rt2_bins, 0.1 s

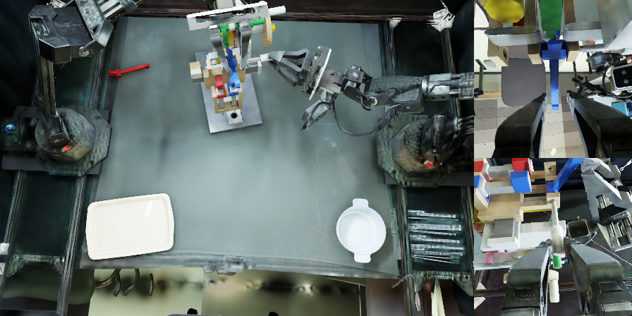R 111 -62 285, 30 95 0, 1 -1 100, 12. L 67 18 328, -72 -17 -67, 22 -97 1, 21. Camera -303 -5 972, 27 2 -96, 4 -100 -1

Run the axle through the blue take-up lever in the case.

0 128 128 128 128 128 128 255 131 128 130 128 128 128 171
